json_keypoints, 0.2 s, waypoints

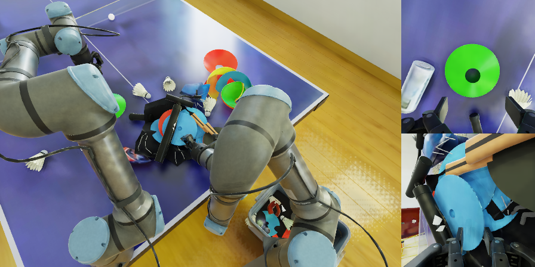R 427 89 54, 66 56 -50, -33 -39 -86, 36. L 636 507 184, -1 -1 -100, 90 -43 -1, 88. Camera -102 -10 922, 55 4 -83, 7 -100 0
{"right": {"points": [348.0, 21.9, 114.1, 436.4, 99.8, 78.0, 418.1, 78.0, 29.7]}, "left": {"points": [636.8, 508.1, 304.0, 684.2, 484.2, 183.6, 587.3, 530.8, 184.3]}}

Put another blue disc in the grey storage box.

{"right": {"points": [353.8, 27.3, 108.5, 436.6, 98.2, 57.1, 430.1, 90.2, 39.7]}, "left": {"points": [636.7, 508.1, 304.0, 684.1, 484.2, 183.7, 587.1, 530.8, 184.3]}}
